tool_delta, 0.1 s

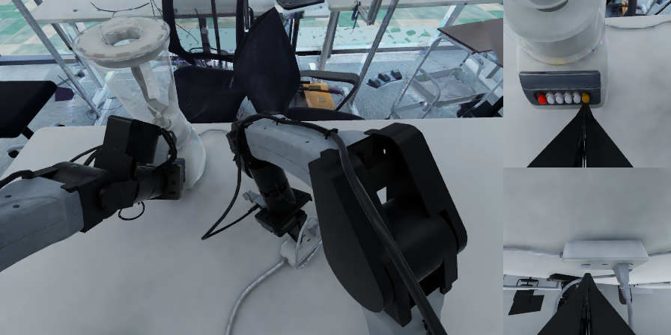R 84 478 165, 37 82 -43, 75 1 66, 0. L -191 431 284, 1 80 60, 100 2 -4, 0. Camera 536, -2 81 59, 100 2 0

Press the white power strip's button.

L503501497500502500500
